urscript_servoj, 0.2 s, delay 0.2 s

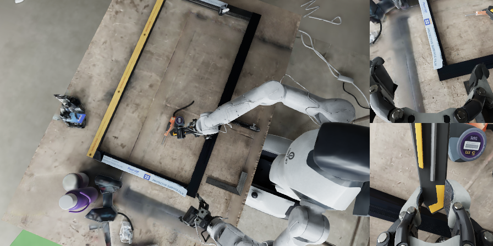R joints 4 -85 -11 -54 1 20 63, 574 -9 82, 30 9 -95, 50 -86 8, 33. L joints 81 -49 -112 -124 36 -3 -74, 463 363 259, 80 -18 -57, -23 -97 -2, 120. Camera 541 211 1451, 6 -17 -98, -94 -35 0
servoj([0.0760, -1.4817, -0.1989, -0.9342, 0.0244, 0.3537, 1.1017]) # right
rq_move(185) # right
servoj([1.4083, -0.8568, -1.9514, -2.1665, 0.6284, -0.0547, -1.2879]) # left
rq_move(0) # left

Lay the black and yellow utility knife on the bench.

servoj([0.1258, -1.4290, -0.1856, -1.0605, 0.0319, 0.4145, 1.1308]) # right
rq_move(255) # right
